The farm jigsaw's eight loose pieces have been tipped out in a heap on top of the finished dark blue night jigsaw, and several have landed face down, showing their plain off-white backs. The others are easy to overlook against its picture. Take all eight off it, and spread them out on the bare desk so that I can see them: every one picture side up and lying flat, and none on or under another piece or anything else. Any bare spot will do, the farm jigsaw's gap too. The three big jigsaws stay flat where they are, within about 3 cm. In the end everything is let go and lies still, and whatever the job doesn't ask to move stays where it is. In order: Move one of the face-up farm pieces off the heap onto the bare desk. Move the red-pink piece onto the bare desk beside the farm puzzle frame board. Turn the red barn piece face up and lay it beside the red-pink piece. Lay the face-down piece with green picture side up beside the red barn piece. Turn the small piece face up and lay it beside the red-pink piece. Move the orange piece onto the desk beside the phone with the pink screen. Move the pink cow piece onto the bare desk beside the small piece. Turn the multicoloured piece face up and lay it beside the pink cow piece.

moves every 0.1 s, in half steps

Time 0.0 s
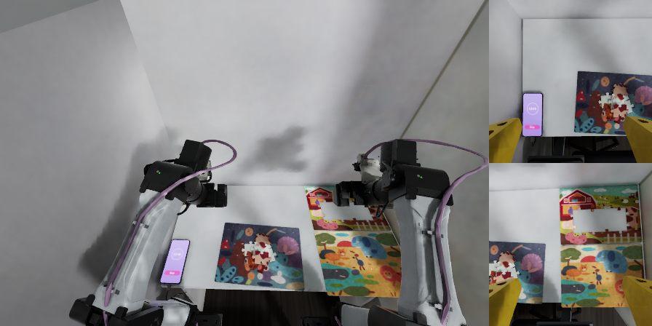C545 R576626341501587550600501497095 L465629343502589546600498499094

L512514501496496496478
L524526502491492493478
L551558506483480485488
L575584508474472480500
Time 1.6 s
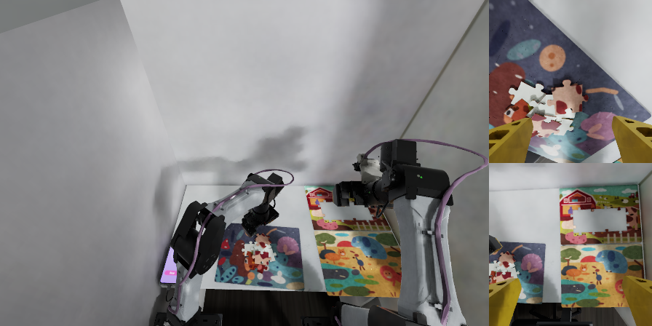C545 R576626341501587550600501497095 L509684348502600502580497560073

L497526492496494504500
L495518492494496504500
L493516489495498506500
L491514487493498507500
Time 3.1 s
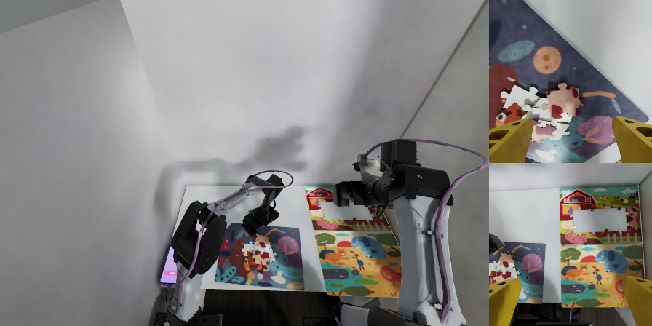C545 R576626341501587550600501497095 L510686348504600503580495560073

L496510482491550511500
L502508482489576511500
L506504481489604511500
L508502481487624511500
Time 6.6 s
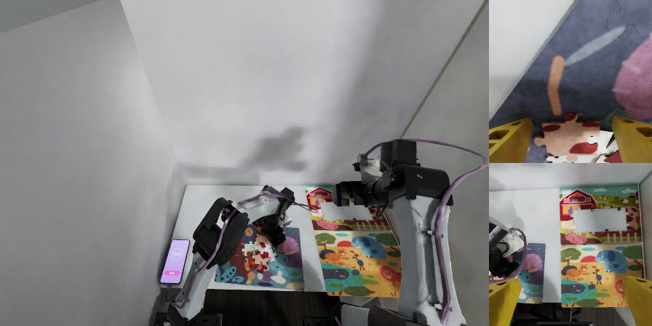C545 R576626341501587550600501497095 L515701345495600495562499421073

L489476489495500506500
L487466491494500504500
L492470499
L494474499
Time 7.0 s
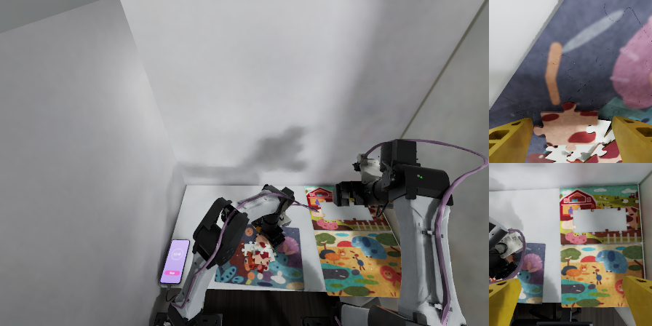C545 R576626341501587550600501497095 L514699344492599493561499421073

L496488498
L498498500
L498508502
L498518502
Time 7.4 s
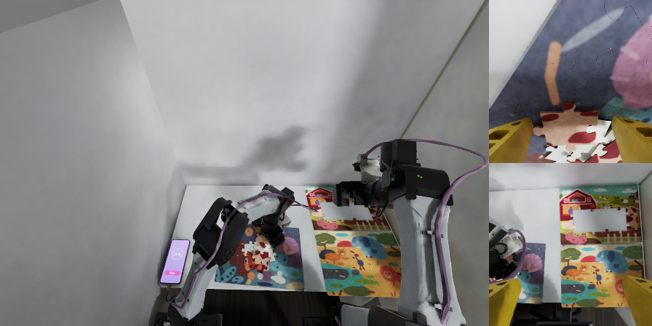C545 R576626341501587550600501497095 L514700344493599493561499421073

L498522500
L498524500
L498520500
L496522498
L496514496
L496506496
L494506497
L496506498
L498506500
L498506500
L498506500
L498506500
L498506500
L498506500
L498506500
L498506500
L498506500
L498506500
L498506498
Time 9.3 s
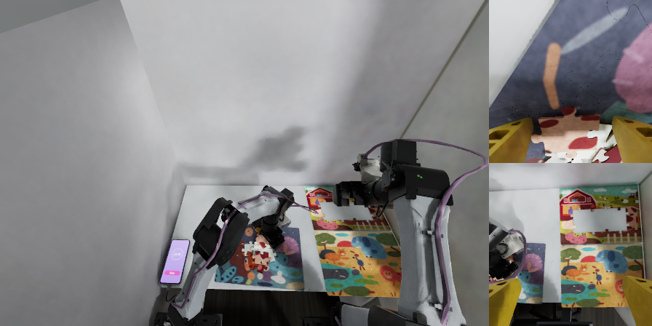C545 R576626341501587550600501497095 L514701344493600493561499421073

L498506498500500502470
L496506498500500502470
L496506498498500502483
L496506496498500502494
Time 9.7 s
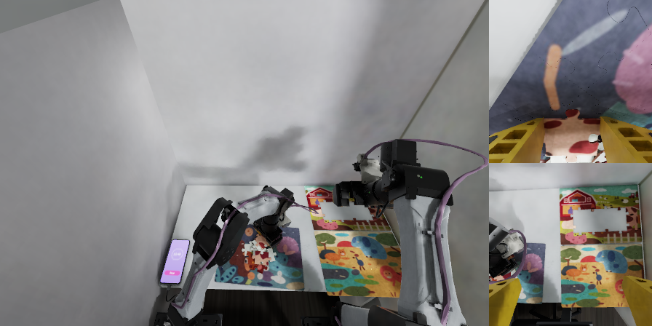C545 R576626341501587550600501497095 L514701344493600493561499421050

L498504496498500502494
L498504496498500502494
L498504496498500500504
L498506498
L498506498
L496504496
L496504496
L496504496
L496504496
L496504496
L496504496
L496504496
L496504496
L496506496
L496504496
R488510497498492498478 L496486496
R475520494494484497478 L496468496
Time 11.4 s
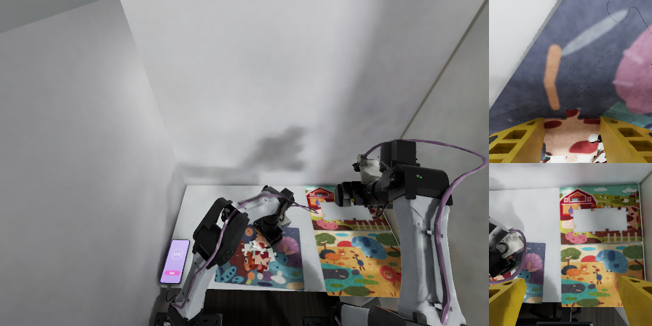C545 R575627341500587549600501498079 L514701344493600493561499421050

R443544487487464493488 L492438505500496502500
R420560479485446487500 L487408511500492500500
R395580471480426482500 L460408550508466495500
R383590470480414478500 L431420580511440493500
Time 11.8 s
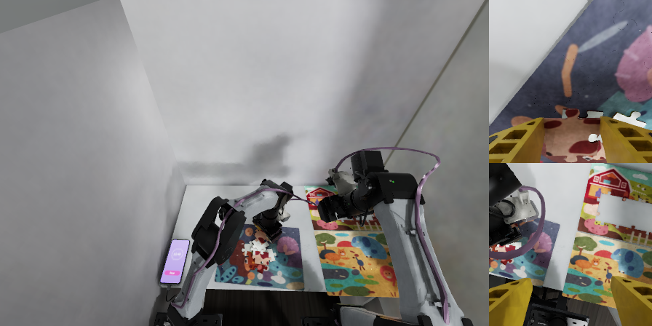C545 R561639336491593536596498528073 L512695348493600493566499425050

R371602471480402474500 L397442615517410490500
R365610471480396474500 L388452640523392486500
R365614473480394472500 L398474643527392486500
R366616477482394471500 L412496642529396485500
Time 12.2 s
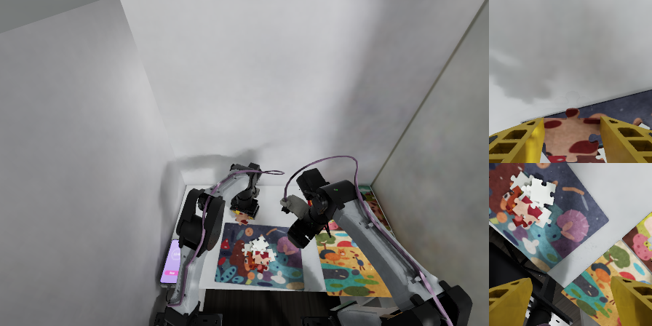C545 R537658329489598514565496576073 L492692369499600500595501468050

R376608481486400473500 L447524605523422488500
R384600482488406475500 L472542573515444491500
R407592488492422479500 L495532541511468493500
R425588490494434482500 L506524522510482495500
